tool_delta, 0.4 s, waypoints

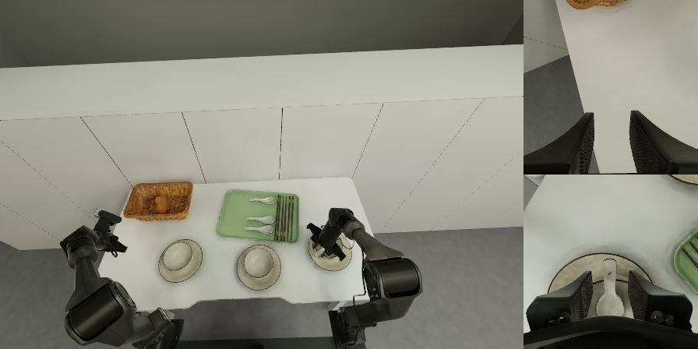R 195 870 354, -17 98 -9, -63 -4 77, 35. L -571 776 361, -28 87 40, 89 39 -24, 26. Camera 987, -2 76 65, 100 3 0

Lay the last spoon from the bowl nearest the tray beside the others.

R500500500500500500501 L484482503505495497501
